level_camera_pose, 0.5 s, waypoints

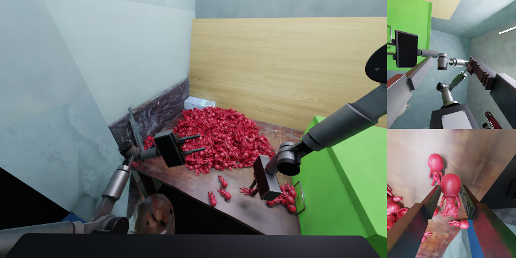R 284 627 307, -9 99 4, -14 3 -99, 29. L 27 385 387, 94 -33 -4, -32 -92 24, 57. Base. Camera 720, 0 63 78, 100 0 0
R571657327491599504486503401029 L507596347594467496468408524057 B500500500

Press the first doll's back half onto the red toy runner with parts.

R576658324499600501476501403000 L507596347594466496468408524057
